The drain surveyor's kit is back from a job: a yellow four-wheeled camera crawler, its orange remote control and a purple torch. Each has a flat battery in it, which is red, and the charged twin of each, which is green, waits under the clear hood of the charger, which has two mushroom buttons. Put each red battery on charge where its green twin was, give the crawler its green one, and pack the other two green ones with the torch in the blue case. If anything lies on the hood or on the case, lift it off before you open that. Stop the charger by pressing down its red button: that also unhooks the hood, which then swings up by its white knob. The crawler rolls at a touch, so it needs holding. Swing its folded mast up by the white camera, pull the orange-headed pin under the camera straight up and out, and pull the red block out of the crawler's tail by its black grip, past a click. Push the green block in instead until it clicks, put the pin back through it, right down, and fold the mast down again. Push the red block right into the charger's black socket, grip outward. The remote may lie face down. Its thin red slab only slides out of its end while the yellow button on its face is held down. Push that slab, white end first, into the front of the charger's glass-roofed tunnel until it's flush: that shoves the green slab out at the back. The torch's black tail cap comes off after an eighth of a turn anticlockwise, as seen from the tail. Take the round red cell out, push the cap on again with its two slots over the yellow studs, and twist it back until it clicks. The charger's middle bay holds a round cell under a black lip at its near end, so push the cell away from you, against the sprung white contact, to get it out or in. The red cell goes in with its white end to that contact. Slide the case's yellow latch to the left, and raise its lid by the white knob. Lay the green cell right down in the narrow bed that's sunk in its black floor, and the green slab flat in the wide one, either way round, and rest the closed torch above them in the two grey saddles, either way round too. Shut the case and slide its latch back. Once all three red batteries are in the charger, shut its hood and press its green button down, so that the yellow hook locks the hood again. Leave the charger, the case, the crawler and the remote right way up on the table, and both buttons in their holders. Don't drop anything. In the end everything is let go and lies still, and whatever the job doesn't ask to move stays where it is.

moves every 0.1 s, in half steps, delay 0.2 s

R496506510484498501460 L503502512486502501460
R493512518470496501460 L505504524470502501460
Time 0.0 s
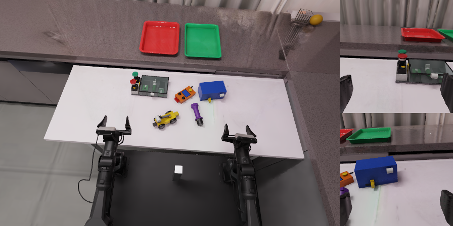C563 R588703335507518598599506491100 L441700343502506600600497499100

R489510527462494500460 L510500536460504502460
R488492533464494500475 L514478543464506502478
R486492541464494498488 L514468553466504502491
R486496545462492498500 L515470559466504502500
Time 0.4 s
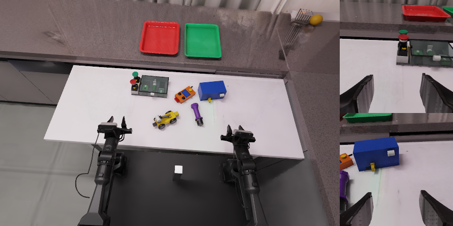C563 R587709338505537593600505492047 L441706345502526596600498499049

R482500551462494498500 L517474567464504502500
R483504555462492496500 L522476575464506502500
R483508561464492494500 L524476583466506502500
R481510565464492494500 L524478589466506502500
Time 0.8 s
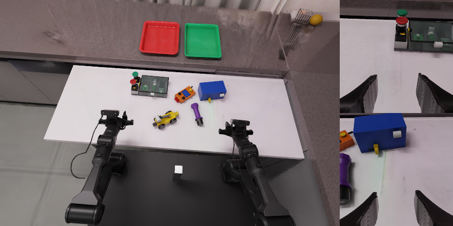C563 R584712344501559581600505496041 L443706354503550587600499497044

R486502549476494495500 L521476569478504501500
R486502549478494495500 L521476569482504501500
R484506553478492495500 L524480577480504501500
R483508557476492495500 L522474581482504501500
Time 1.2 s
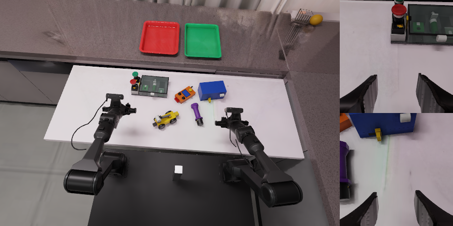C563 R581716353500575566600502499041 L446707365504567574600500495044

R479510563476492495500 L524476585482504501500
R477514569476492495500 L526476585484504501500
R477514569478492495500 L528472583484504501500
R475512571480492497500 L528470583488504501500
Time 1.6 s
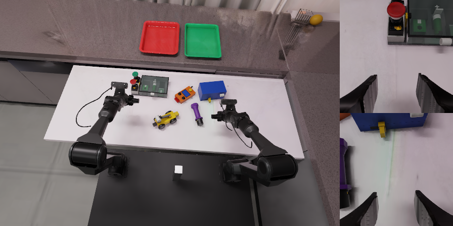C563 R578722363499585553600500502041 L448709378503578563600501494044

R475510569482494497500 L528468581490504500500
R477506565484494497500 L526466575492504500500
R484494545490494498500 L520462551
R488488537494494498500 L518458541500502498500
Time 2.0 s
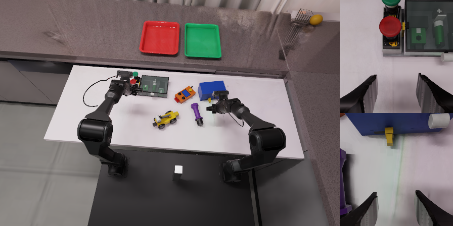C563 R573729375498591541600499506041 L451712392503584553600501492044

R488484533496496498500 L518454537500502498500
R489480531496496500500 L518452537
R491476526 L517450531
R493472520498496500500 L517448523504502498500
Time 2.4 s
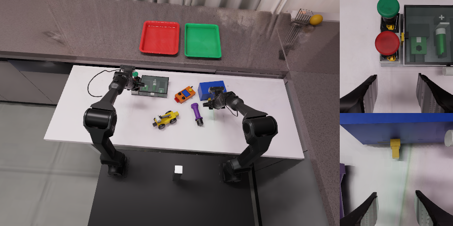C563 R571733382498593535600499508041 L453714400502587549600502492044

R493468518 L515446519
R495466516 L515444515506502498500
R495466514500498498500 L515442515506502498500
R495464514 L515440515506502498500
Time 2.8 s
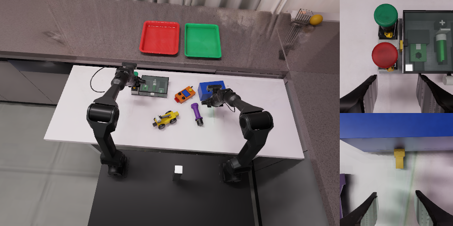C563 R569736386498594533600500509041 L454715405502588547600502492044

R495464512 L515440513506502498500
R498460508 L512440505508502496500
R500456504 L510438502508502496500
R502454502 L510438500508502498500
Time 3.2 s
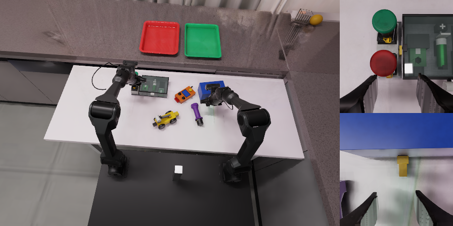C563 R568738388498595531600500509041 L455716407502589546600502491044

R502454500 L508438498508502498500
R502454500 L508436498510500498500
R502454500 L508436498510502498500
R502460500 L508442498510502498500
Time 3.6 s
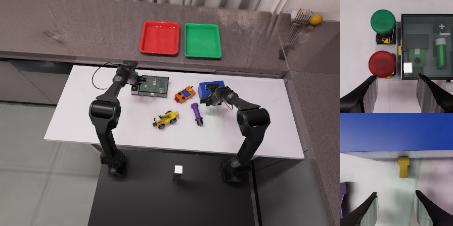C563 R568737388498595531600500509041 L455716408503589545600501491044

R502470502 L506458498508500498500
R502484500 L504478498
R502494500 L502492500
hold
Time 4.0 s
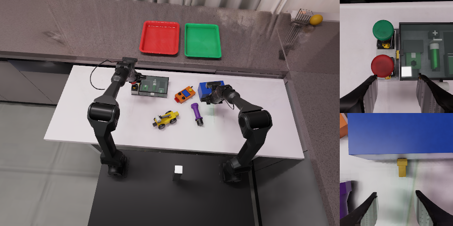C563 R568733388498595532600499509041 L456709407503587548600501491044

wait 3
R501522512 L503516512
R503544524 L505530524
R501558530 L506542536
R499562532504498500500 L506550542
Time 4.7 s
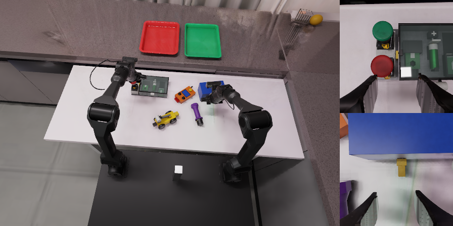C563 R568733389498595532600499509041 L456708408504587549600501491044

R501550528 L506550536
R501540526 L505546530
R503524518 L503542520
R503512512 L501538514
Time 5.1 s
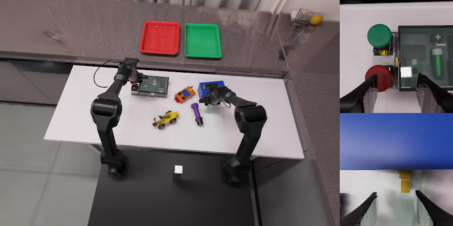C563 R567742392498595532599499511041 L457716412504588548600501490044

R492504508 L500538508
R480502505 L500542502
R470502503 L498544500
R466502502 L498544500
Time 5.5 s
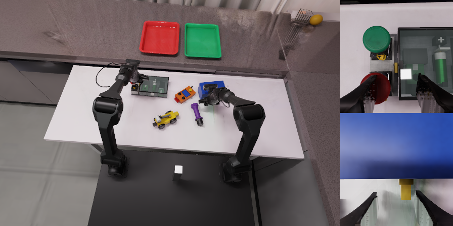C563 R567744393498595532599498511041 L457720415504587549600501490044

R466502500 L498540498
R466502500 L498534496
R474502501 L498528494
R486502503 L498530492
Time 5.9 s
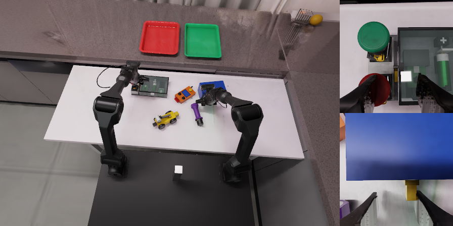C563 R563744393498594533599498510041 L457723415504586551600501490044

R494504502 L496504492496500500500
R494504502 L494478492
R500484496 L501456486
R506464490 L511434479
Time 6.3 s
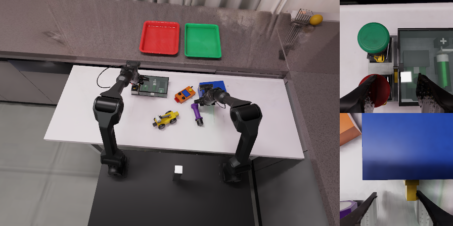C563 R561744393499594533599498510041 L457723415504586551600501490044

R515446487 L533444468
R524436489502500502500 L552464458500500500500
R526438489 L558488451
R540438496504502504500 L554516447
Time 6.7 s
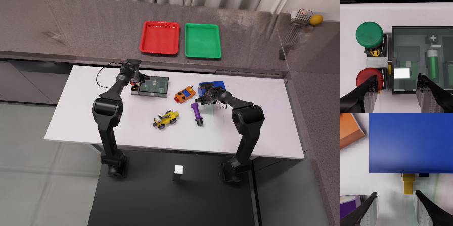C563 R562739392498594534599497511041 L461716412505587549600499491044

R550434500506502504500 L548530450496498502500
R552438504508502504500 L540532460
R562456507510502504500 L537534472
R573472511510502504500 L533538478
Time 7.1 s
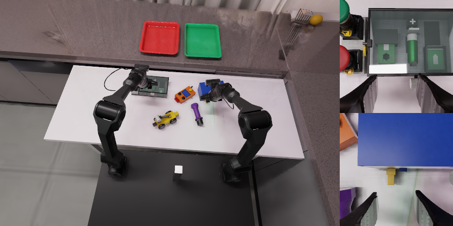C563 R568728391497593537599498511041 L471719403505589546600499491044

R575484511510502504500 L527536483502500502500
R567502515510500504500 L522540489
R557514517510500504500 L516542495
R547520520510502504500 L510544500
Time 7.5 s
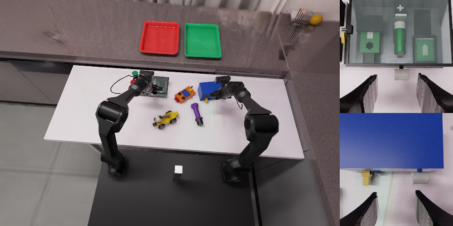C563 R578723393497591541599499511041 L477724399505588546600499492044

R529520513506502502500 L504530500
R513526513 L498526506
R503530514 L494526508
R501530516 L494526510
